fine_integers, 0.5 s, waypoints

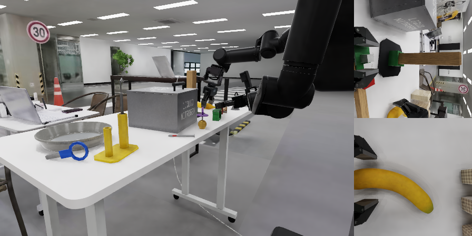R 575 -300 19, 21 0 -98, -1 -100 0, 71. L 397 -107 69, 96 8 -27, 8 -100 -1, 41. Camera -48 826 240, 59 -78 -23, -80 -60 0
57495,-30041,1899,31221,-122,3334,7096,39724,-10710,6870,-24582,-922,-18581,4061

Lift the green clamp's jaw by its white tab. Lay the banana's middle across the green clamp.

57493,-29950,1804,31245,-125,3240,2206,39698,-10753,6920,-24573,-930,-18607,876
